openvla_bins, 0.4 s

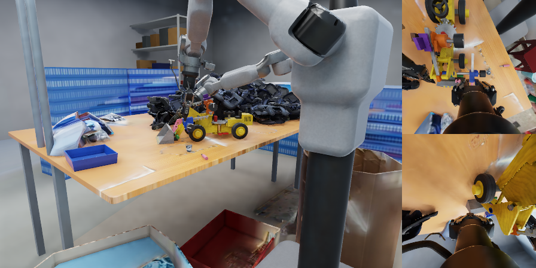R -151 -54 1243, -69 65 -32, 39 -4 -92, 0. L -68 -63 1068, -14 97 19, 26 22 -94, 20. Camera 295, 0 -97 -23

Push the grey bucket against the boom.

123 132 126 129 129 126 0 128 128 128 128 128 128 0
